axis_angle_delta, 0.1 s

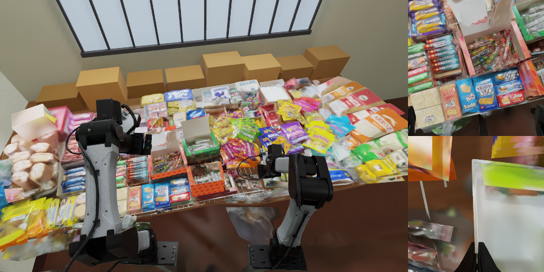R 379 -268 68, 37 -3 -93, 9 -99 7, 3. L 277 282 416, 49 0 -87, 0 -100 0, 98. Camera -122 31 971, 63 2 -78, 3 -100 0

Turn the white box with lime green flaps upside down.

right position: -0.6 -0.3 0.8; rotation: -0.35 0.94 0.00 0.4; gripper: 0.2
left position: 0.0 0.0 0.0
